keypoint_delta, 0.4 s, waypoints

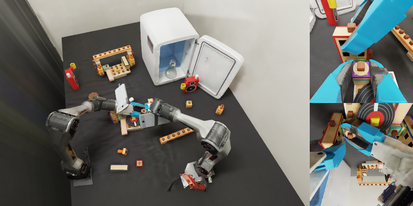R -2 925 537, -10 87 49, -98 -1 -18, 41. L -44 961 510, 85 50 15, 17 0 -98, 29. Camera 1030, 1 86 51, 100 -1 0

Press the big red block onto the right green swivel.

R495498499522502505470499495 L485511505500510481485509532
